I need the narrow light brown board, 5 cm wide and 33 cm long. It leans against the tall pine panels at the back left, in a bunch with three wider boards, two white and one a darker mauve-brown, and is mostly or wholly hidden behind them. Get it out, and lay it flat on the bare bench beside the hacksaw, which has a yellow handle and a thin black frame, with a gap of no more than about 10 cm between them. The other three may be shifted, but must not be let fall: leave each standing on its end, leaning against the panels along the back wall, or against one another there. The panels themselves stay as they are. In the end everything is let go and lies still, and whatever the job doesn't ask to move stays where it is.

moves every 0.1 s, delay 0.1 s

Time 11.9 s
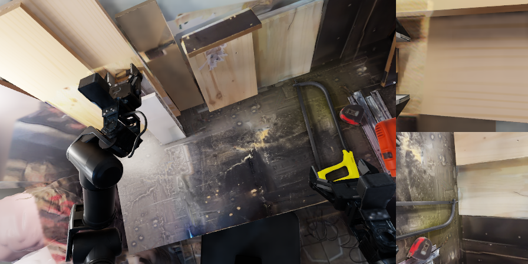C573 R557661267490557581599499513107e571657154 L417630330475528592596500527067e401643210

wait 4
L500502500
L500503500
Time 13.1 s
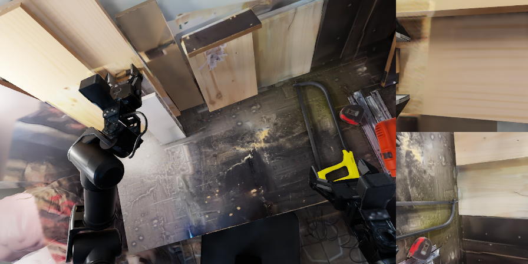C573 R557661267490557581599499513107e571657154 L417630330475528593596500526067e401644209

hold
hold
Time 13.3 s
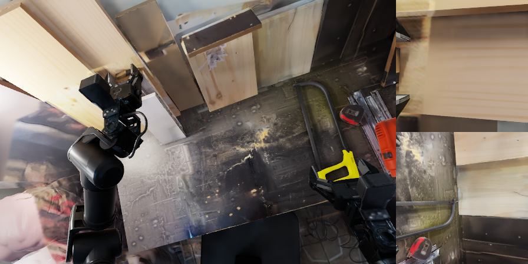C573 R557661267490557581599499513107e571657154 L417630330475528593596500526067e401644209

L500501500500500500460
L500501500501500500460
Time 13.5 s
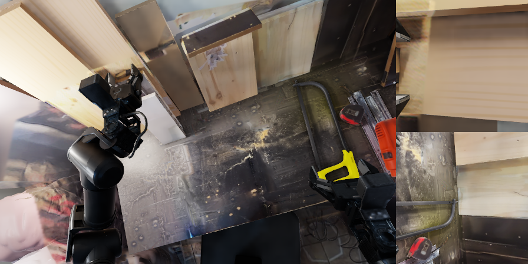C573 R557661267490557581599499513107e571657154 L417630330475528593596500527057e401644209

L500500500501500500460
L500500500500500500460
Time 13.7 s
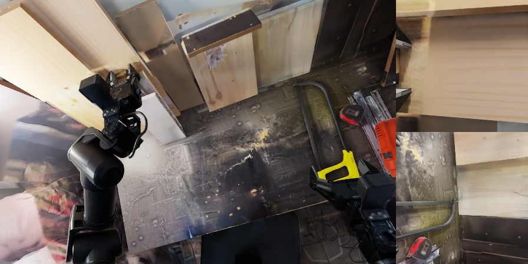C573 R557661267490557581599499513107e571657154 L417630330475528593596500527052e401644209

L500500500500500500460
L500500500500500500460
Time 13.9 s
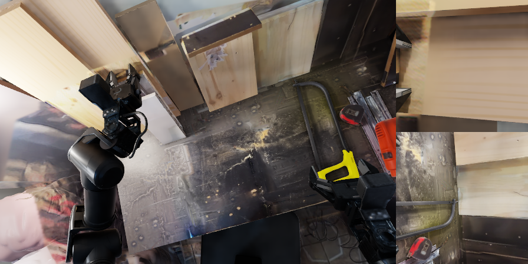C573 R557661267490557581599499513107e571657154 L417630330475528593596500527052e401644209

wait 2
L500496500
L500491499
